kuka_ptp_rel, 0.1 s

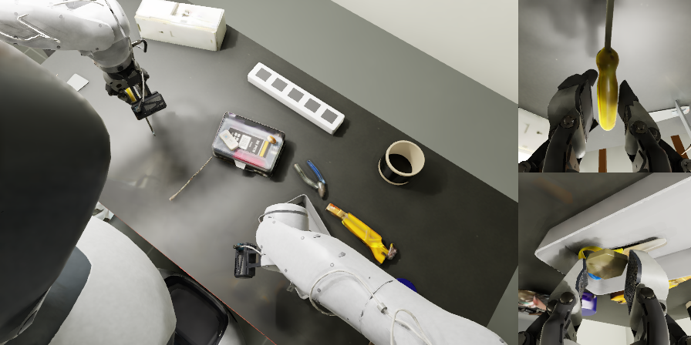R joints 22 -52 -45 -120 -38 -34 57, 311 -196 65, 9 -14 -98, 82 57 -1, 36. L joints -31 -33 48 -101 58 -56 -20, 384 337 121, 0 0 -100, -93 37 0, 18. Camera 154 -204 961, 28 21 -94, 60 -80 0

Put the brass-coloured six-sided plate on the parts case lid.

R: PTP_REL {A1 0.40, A2 0.09, A3 0.10, A4 -0.21, A5 0.22, A6 -0.05, A7 0.05}
R: GRIP(0.4)
L: GRIP(0.0)
